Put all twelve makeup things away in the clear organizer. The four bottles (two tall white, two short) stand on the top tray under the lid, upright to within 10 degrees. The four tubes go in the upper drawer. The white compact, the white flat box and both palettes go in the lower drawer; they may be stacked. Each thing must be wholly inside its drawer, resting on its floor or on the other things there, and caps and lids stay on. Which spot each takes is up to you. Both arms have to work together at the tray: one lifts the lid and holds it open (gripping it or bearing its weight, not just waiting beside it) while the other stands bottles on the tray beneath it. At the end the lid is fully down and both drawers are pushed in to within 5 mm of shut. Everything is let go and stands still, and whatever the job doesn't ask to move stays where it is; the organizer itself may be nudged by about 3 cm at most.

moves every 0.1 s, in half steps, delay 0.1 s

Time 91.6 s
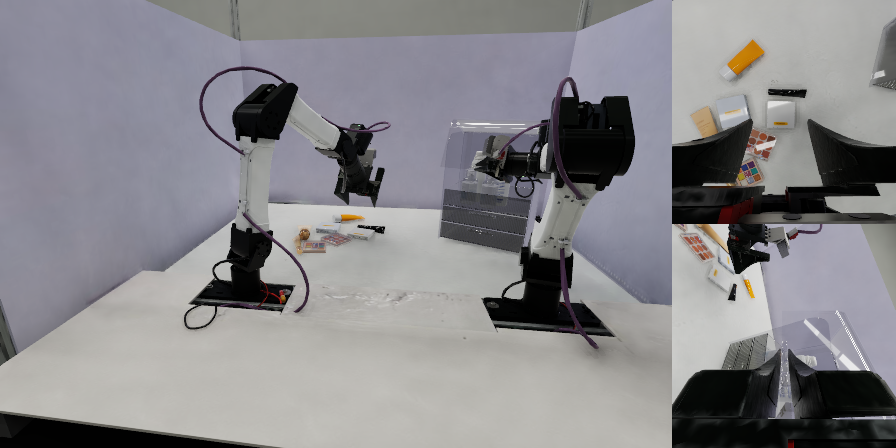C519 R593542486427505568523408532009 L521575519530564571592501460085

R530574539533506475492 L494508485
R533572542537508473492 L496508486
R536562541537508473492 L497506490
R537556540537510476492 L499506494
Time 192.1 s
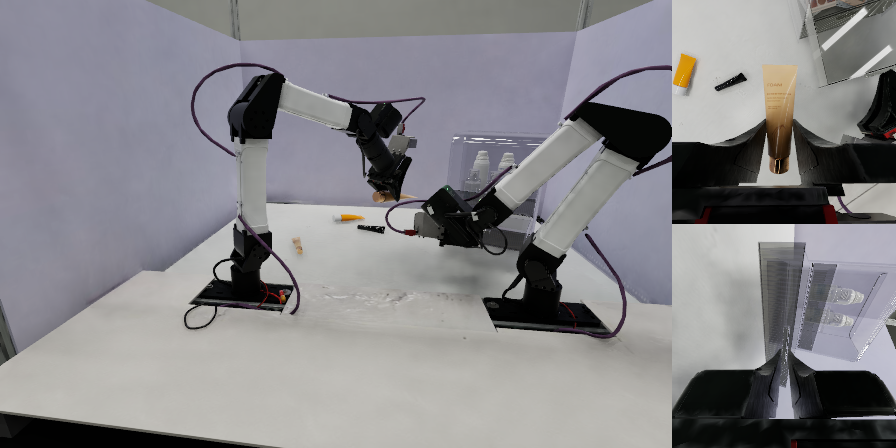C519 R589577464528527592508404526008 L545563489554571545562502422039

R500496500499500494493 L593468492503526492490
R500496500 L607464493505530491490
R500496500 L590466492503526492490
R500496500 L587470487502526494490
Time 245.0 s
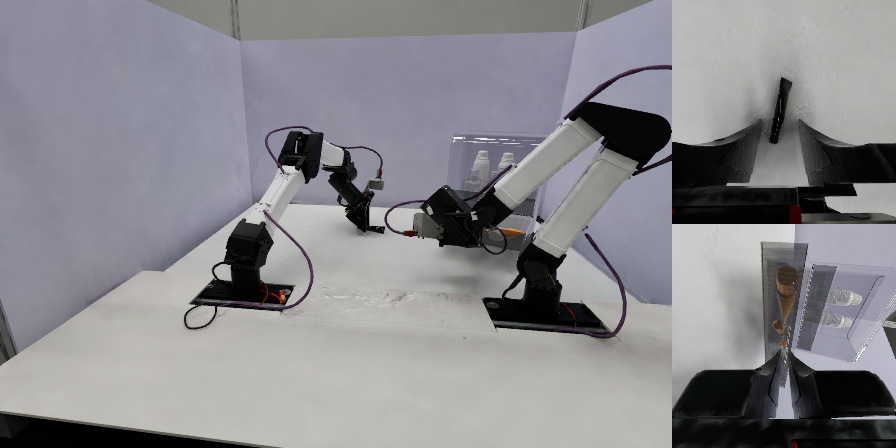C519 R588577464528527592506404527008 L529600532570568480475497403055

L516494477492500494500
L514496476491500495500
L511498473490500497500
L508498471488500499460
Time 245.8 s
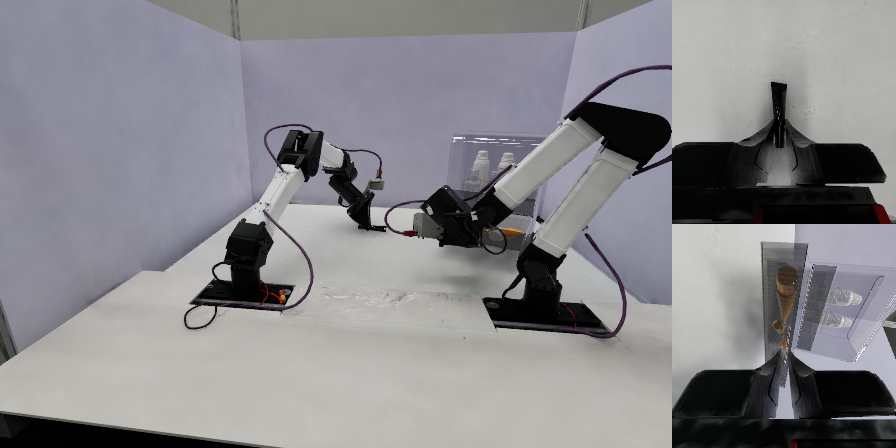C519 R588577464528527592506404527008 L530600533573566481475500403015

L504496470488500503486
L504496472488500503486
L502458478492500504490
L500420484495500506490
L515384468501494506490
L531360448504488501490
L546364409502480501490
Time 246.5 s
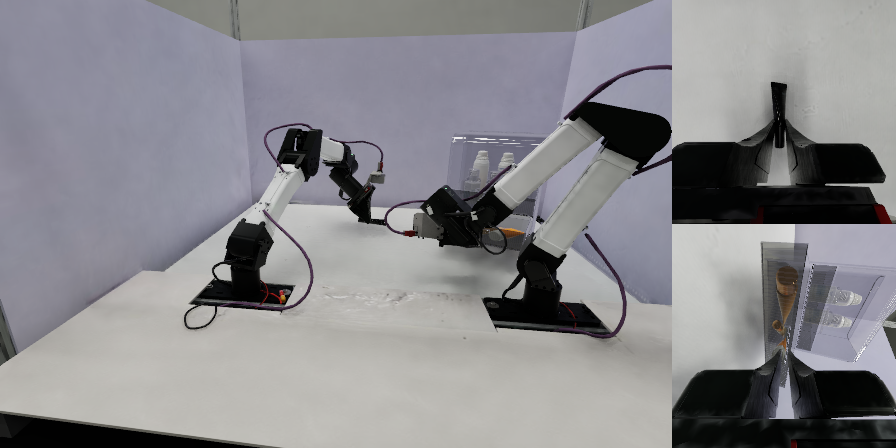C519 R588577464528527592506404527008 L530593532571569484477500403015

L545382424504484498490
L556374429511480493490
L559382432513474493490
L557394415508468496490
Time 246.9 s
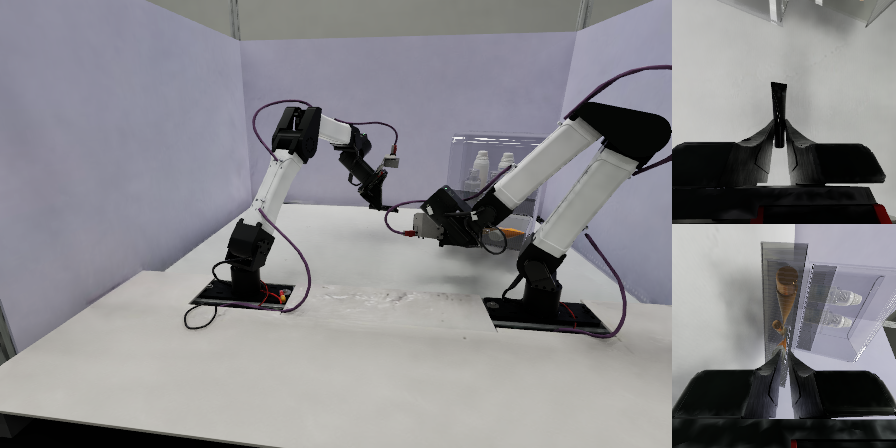C519 R588577464528527592506404527008 L539577517571570493485505401015

L565394421509468495490
L576396433513470493490
L570412443512470492490
L544442464507474495490
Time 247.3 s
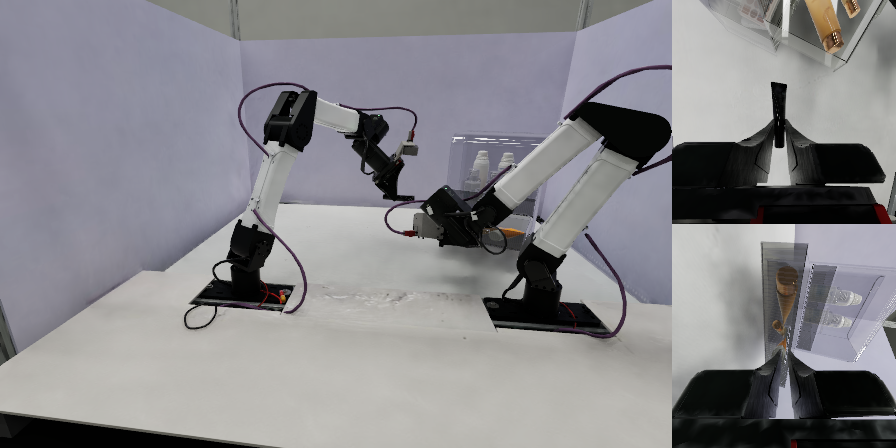C519 R588577464528527592506404527008 L550566506572570503492512401015

L542454469505472497490
L551454471505472497490
L567448461508472496490
L560448463509478495490
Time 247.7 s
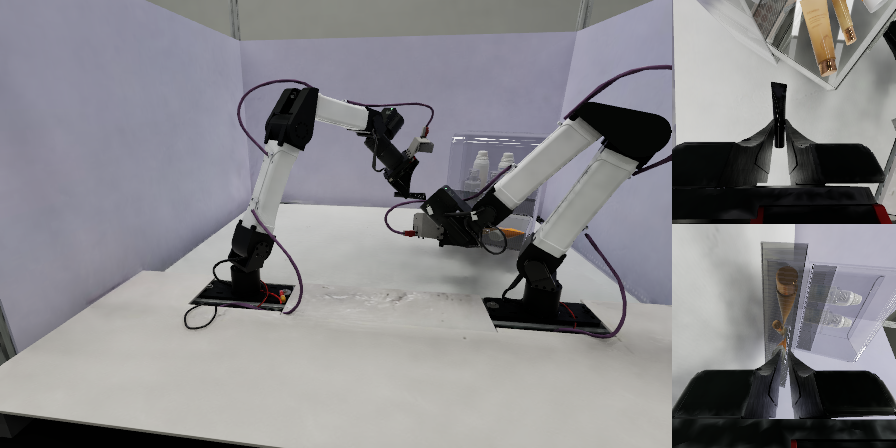C519 R588577464528527592506404527008 L557565502569572512503514401015

L569444471512478492490
L574450484512476492490
L584456490512472492490
L572470493509476492490
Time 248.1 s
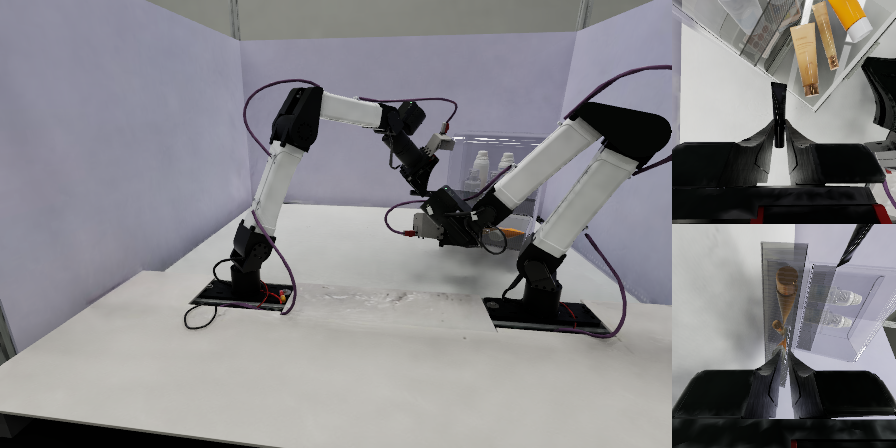C519 R588577464528527592506404527008 L569560496568570523511521403015

L572484483508476496490
L575486480508476496490
L583474482509474495490
L564478487508476496490
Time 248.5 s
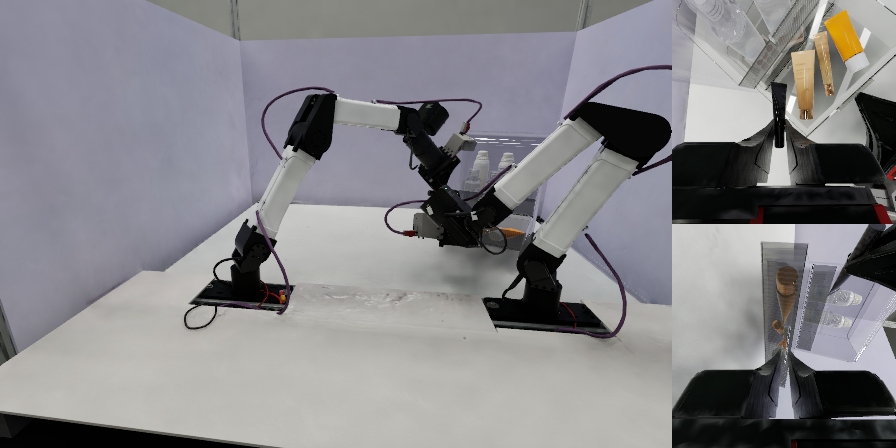C519 R588577464528527592506404527008 L582560493567568532519526405015

L542498492504482498490
L522512502500486500490
L515516510500488500490
L515512517500488497490
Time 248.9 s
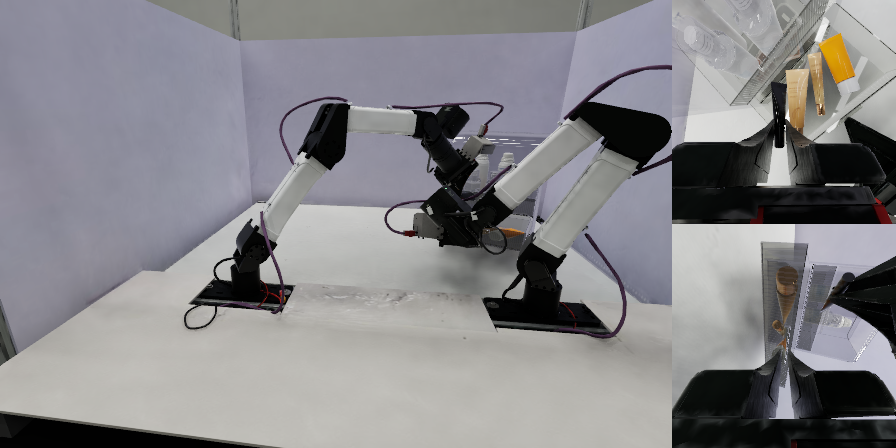C519 R588577464528527592506404527008 L587564491564569534521527406015

L517504514501490496490
L518494512501492493490
L520486511502494491490
L521484509503494490490
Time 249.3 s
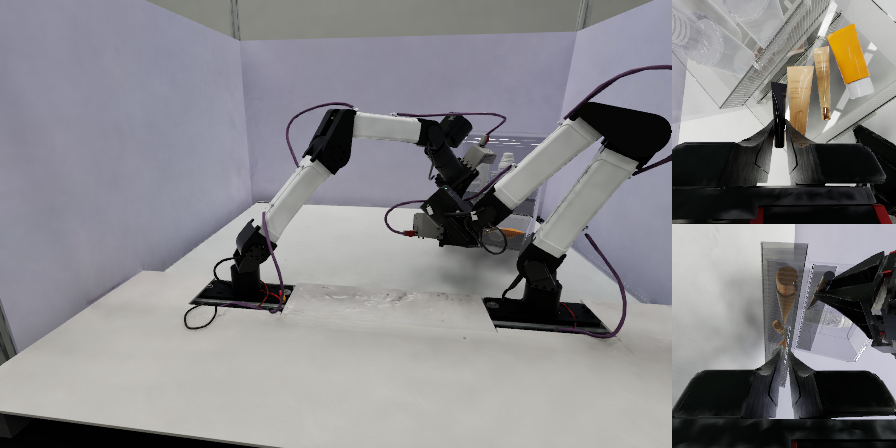C519 R588577464528527592506404527008 L587569492562570535523527406015

L521486509503494490490
L523486510503494490490
L521484506503496490490
L519480505502496491490
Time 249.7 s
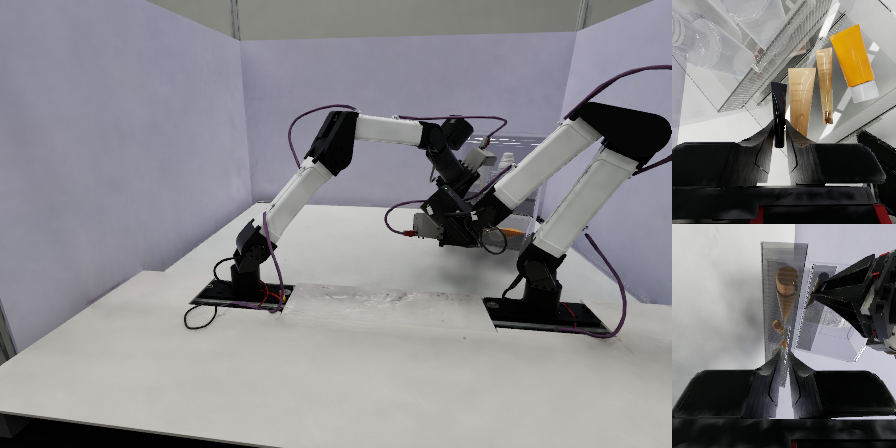C519 R588577464528527592506404527008 L588571493561570536524527407015

L516474502503496490490
L516472502503496490490
L512474501502496491490
L513474500502498491490
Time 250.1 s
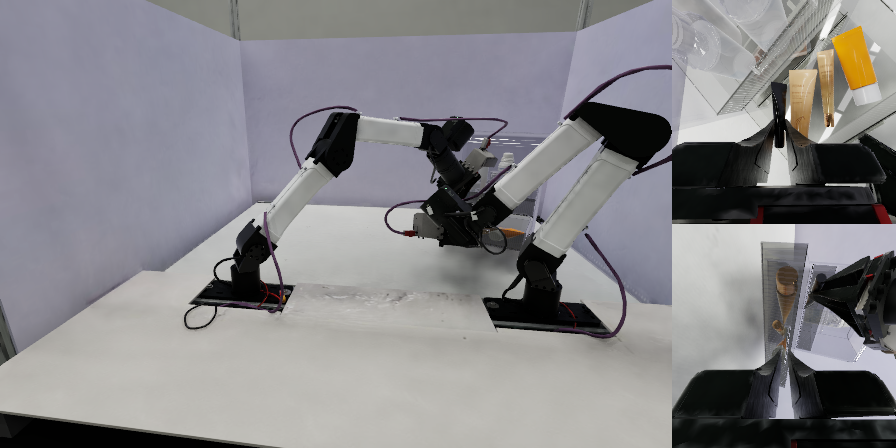C519 R588577464528527592506404527008 L589570494562569537524528407015

L513474500502498491490
L513476500502498491490
L513474500502498491490
L513476500502498491490
L511476499501498493490
L511476499502498491490
L511476499501498493490
L511476499501498493490
L511476499501498493490
L511476499501498493490
L511476499501498493490
L508480499501498493490
L504488498
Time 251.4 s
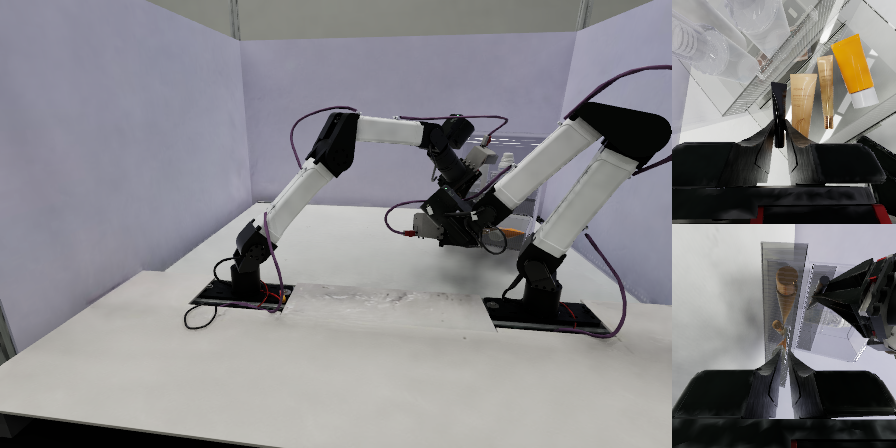C519 R588577464528527592506404527008 L590568494563568538525528407015

L502496497
L502496497
L502496497
L502494497
L502494497
L502496497
L498522503501502498490
L495550509501508498490
L493560509500508500490
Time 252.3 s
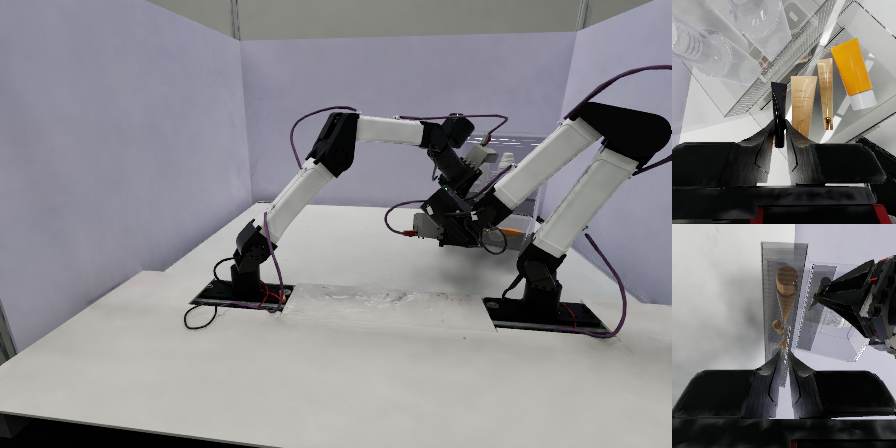C519 R588577464528527592506404527008 L590572494563568537525528407015

L489544511501506498490
L499502514503504492490
L504490511505504491490
L503484505505504491490
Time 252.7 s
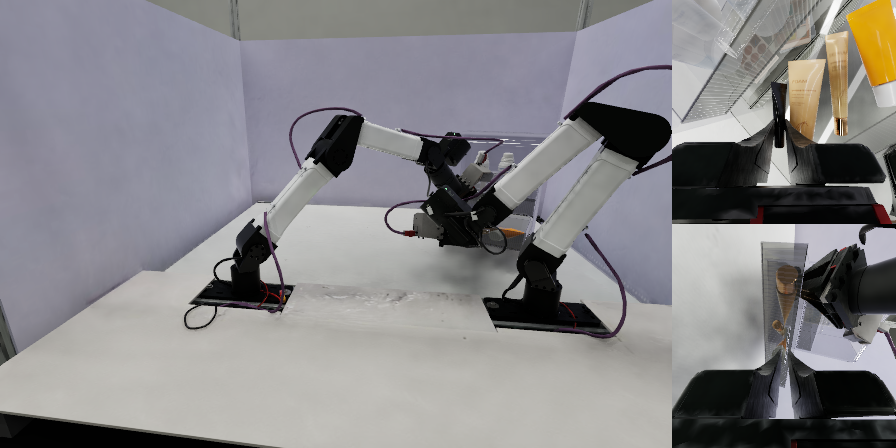C519 R588577464528527592506404527008 L589580496562569537524528407015

L500488503503504492490
L496490502501504496514
L496484502501504496512
L496480502501504496511
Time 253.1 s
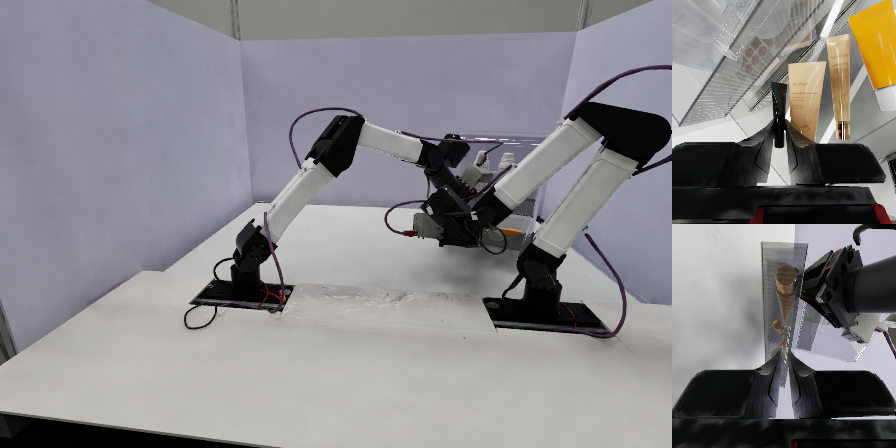C519 R588577464528527592506404527008 L589581496563569537524528407026

L496482499501504496500
L495482496501506496500
L495482496501506496500
L499444492
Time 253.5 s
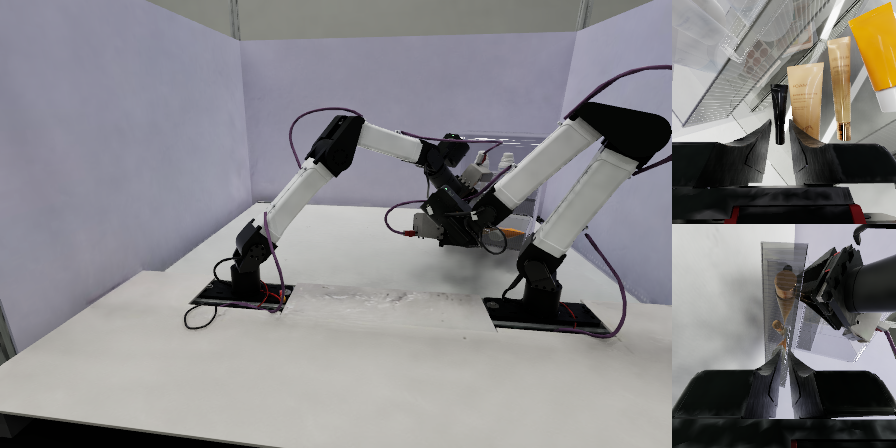C519 R588577464528527592506404527008 L589581496563568537524528407026

L501404486502504497500
L476374486501498496540
L450360486499492494540
L412398489494488501540
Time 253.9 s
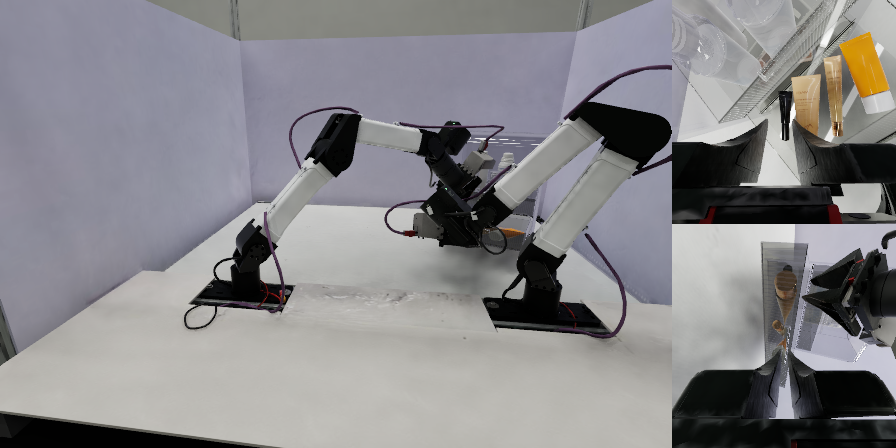C519 R588577464528527592506404527008 L590569496565566538525528407064

L395414488493484499516
L387426497491480498511
L407448505492482497500
L412458515492480497500
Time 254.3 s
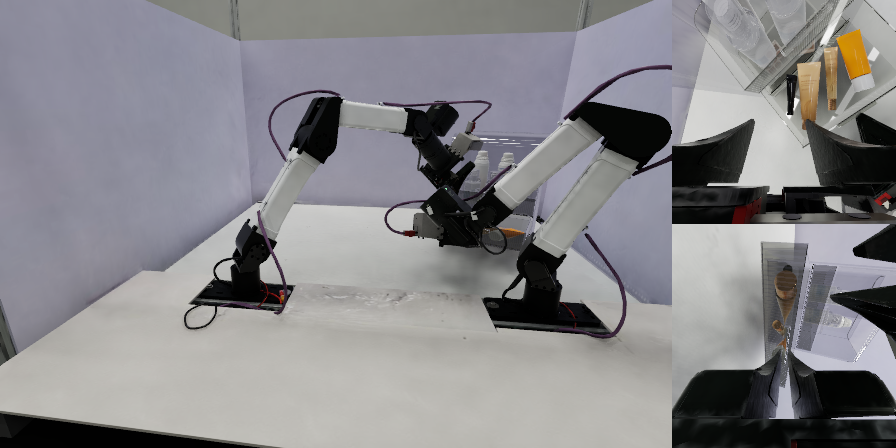C519 R588577464528527592506404527008 L577558495563566540531525409079

L410470518492480497500
L400472520491476495500
L417468518494480495500
L419460525495478491500
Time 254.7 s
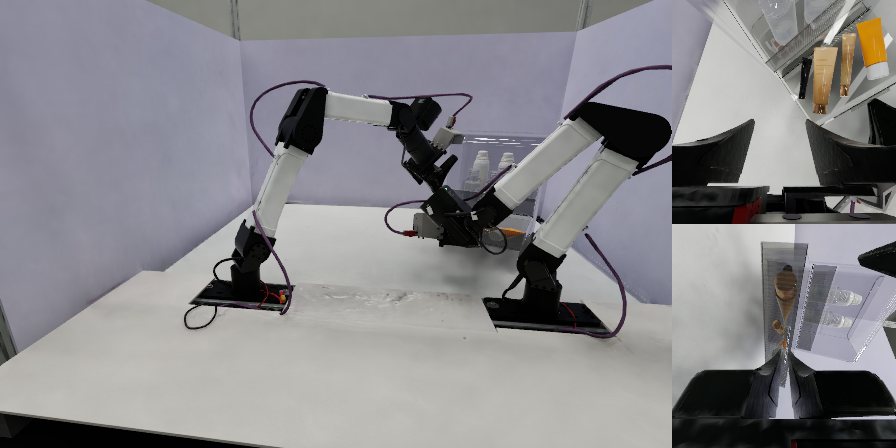C519 R588577464528527592506404527008 L565557499559568544540522411079

L420464531493476489500
L407478534490474490500
L424480529492478491500
L426480533493476489500
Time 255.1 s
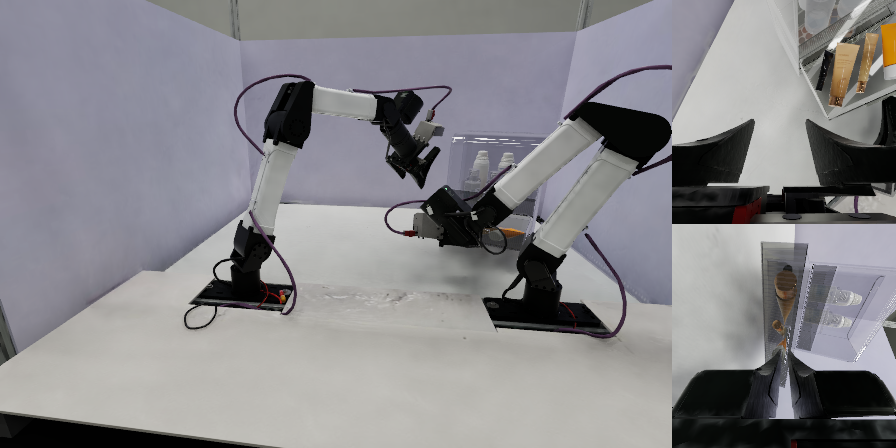C519 R588577464528527592506404527008 L554554506555568549552518417079

L433480533493476487500
L423486539492474488500
L433484533494478488500
L434482535493478487500
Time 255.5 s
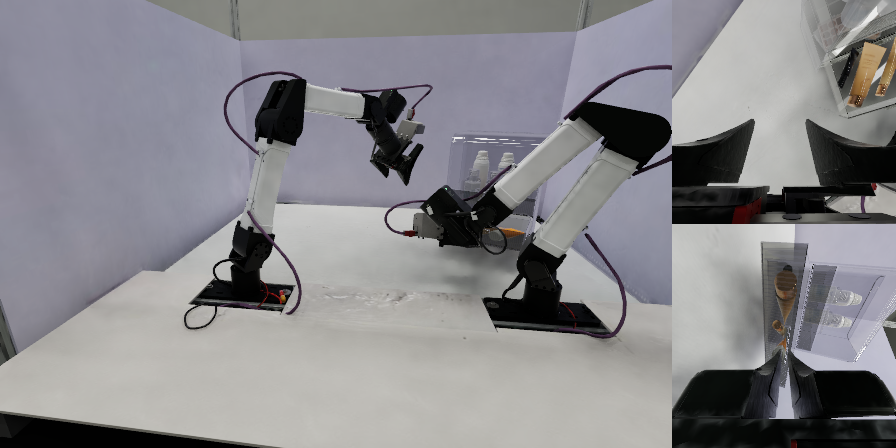C519 R588577464528527592506404527008 L544554513550568554563514424079

L436480533494478485500
L432480538492476484500
L438484530494480485500
L445484525496482486500
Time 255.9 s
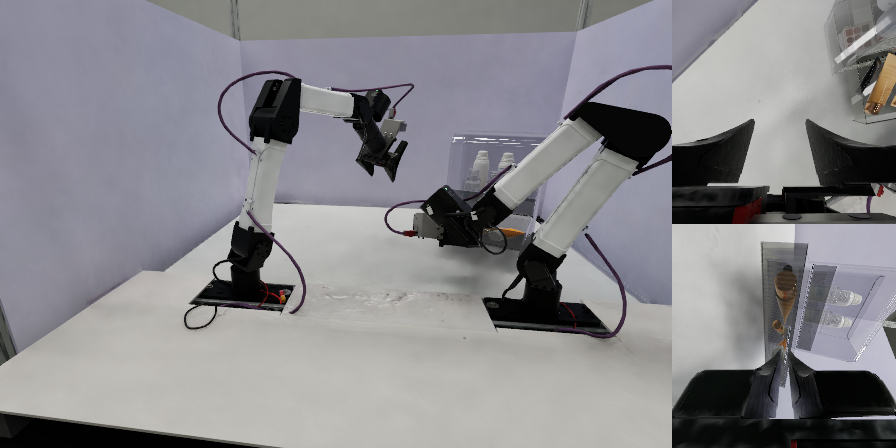C519 R588577464528527592506404527008 L533553522545568558574509433079

L458484515496486489500
L463482511496488489500
L466480511496490489500
L468480508497490490500
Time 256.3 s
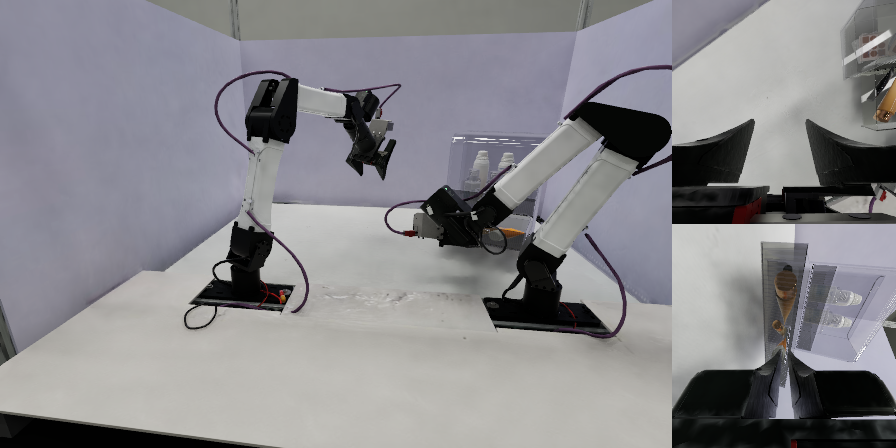C519 R588577464528527592506404527008 L529554525543568560578506438079

L473480505497492490500
L479480501499494492500
L479480501499496492500
L479480501499496492500
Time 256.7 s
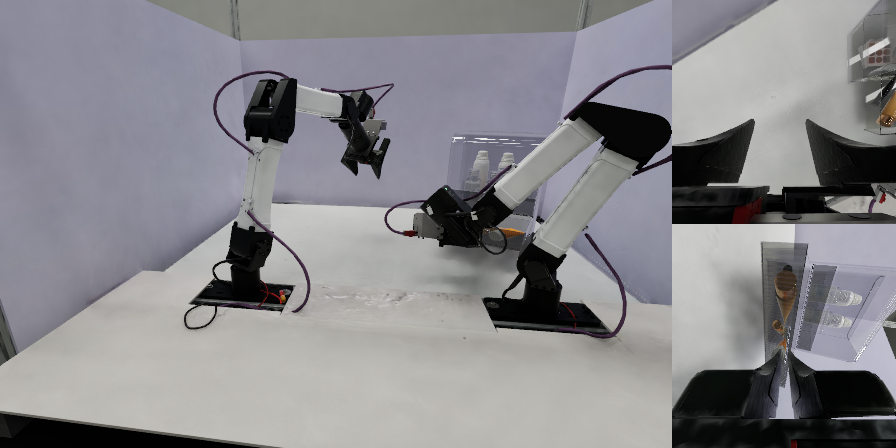C519 R588577464528527592506404527008 L526554527541568561581504441079

L479480501499496492500
L483480499501496493500
L489480494501498493500
L493480492
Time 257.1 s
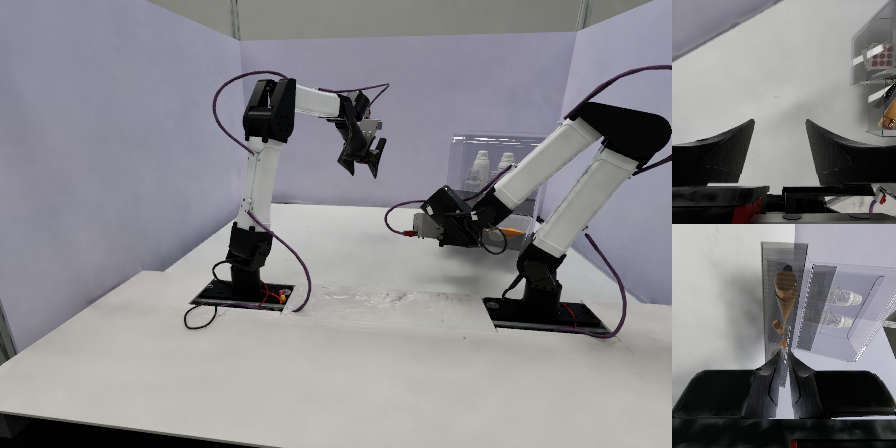C519 R588577464528527592506404527008 L524554528541568561582502443079

L495480491
L495480491
L495480491
L493480492
L493480492
L493482492
L493484492
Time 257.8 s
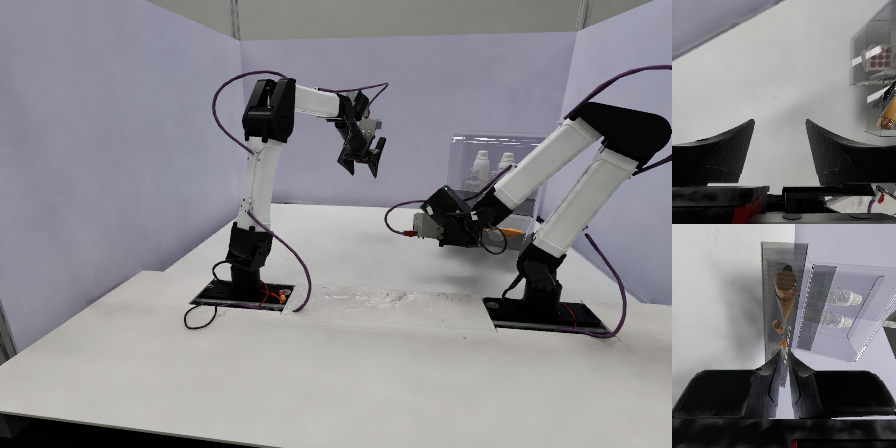C519 R588577464528527592506404527008 L524553528541568561582501443079

L495484491
L495484491
L493486492
L493486492
L493486492
L493486492
L493486492
L493486492
L495488493
L497496495
L500504497
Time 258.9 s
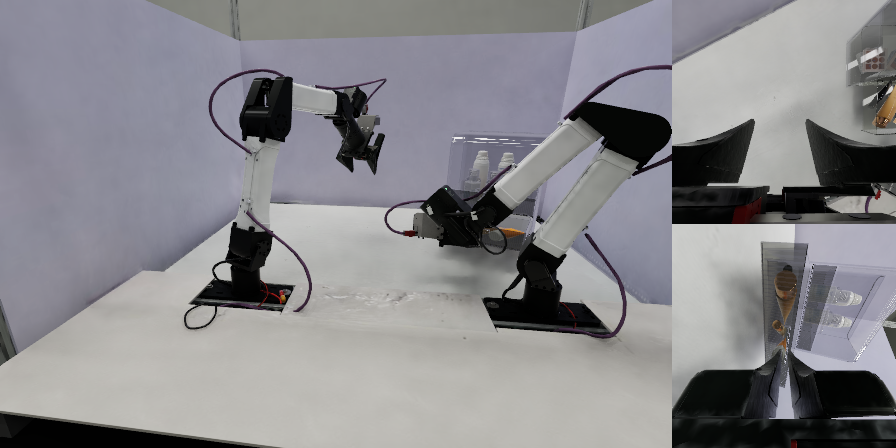C519 R588577464528527592506404527008 L523550528543566562582501443079

L501512498
L500512500
L500512500
L500510500
L500510500
L500510500
R504502508 L500510500
R508502516 L500510500
R517504534499498502493 L500508500
R523506549499494502493 L502508501
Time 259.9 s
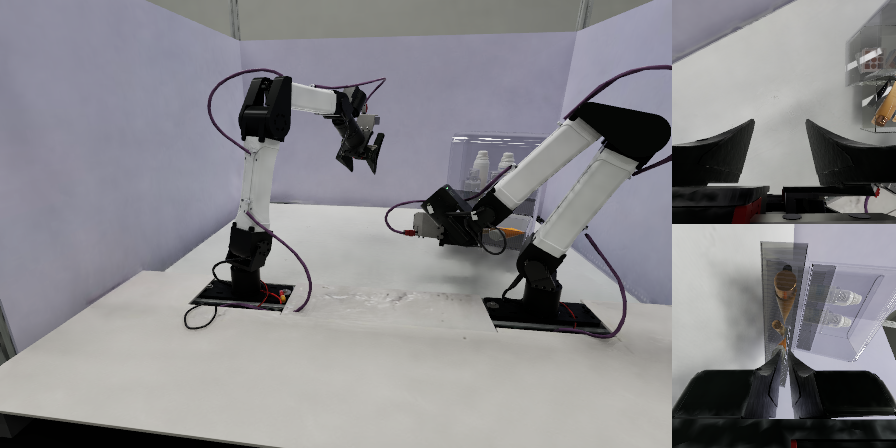C519 R589577465529527592506404526008 L523551527543566562582500443079

R531506568498492503493 L502506501
R531504580499488502493 L502504501
R517502572500486503493 L502504501
R499516578497474510500 L502504501
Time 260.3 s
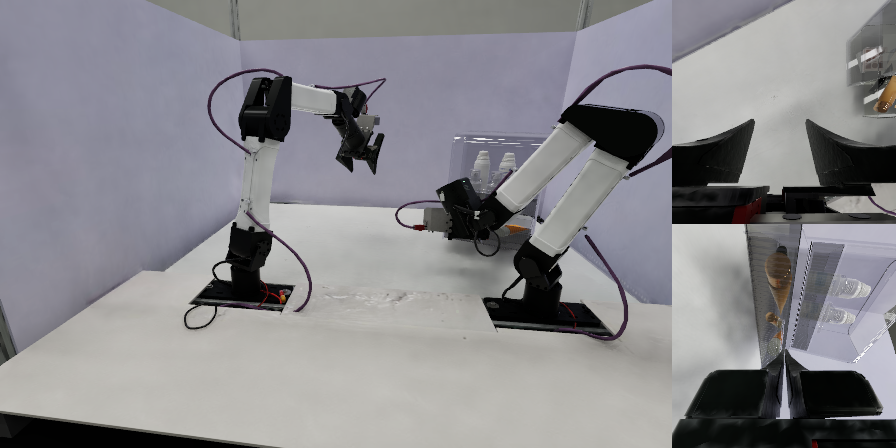C519 R602574473542523588503403524000 L523551527543566562582500443079

R486526586495464516500 L502504501
R485530590495462519500 L502504501
R500500500500500500500 L502504501
R500500500500500500500 L502504501
